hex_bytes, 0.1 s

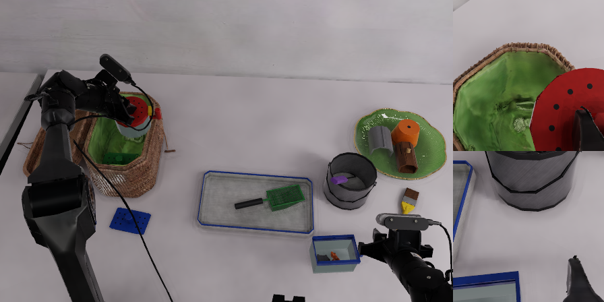R 340 856 445, 2 62 78, 100 2 -4, 28. L -232 750 726, 38 75 54, 72 12 -68, 18. Camera 957, 0 78 62, 100 0 0

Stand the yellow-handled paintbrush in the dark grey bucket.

80483E8237B77FB847B797F878383081A80B7F5FFF
